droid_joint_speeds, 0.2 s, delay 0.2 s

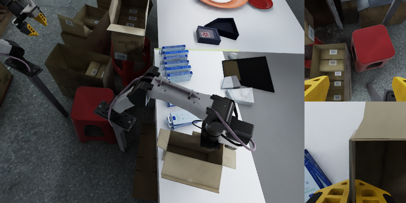R joints -87 120 121 -81 -2 -11, 28 -748 187, 5 -18 -98, -97 -24 -1, 2. L joints -12 52 60 -79 35 59, 138 184 234, 14 -62 -77, -97 -23 0, 69. Camera -275 -604 865, 46 17 -87, 47 -88 7

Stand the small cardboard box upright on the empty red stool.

[0.01, 0.01, 0.01, -0.02, 0.01, 0.04, 0.99, 0.00, 0.00, 0.00, 0.00, 0.00, 0.00, 0.27]
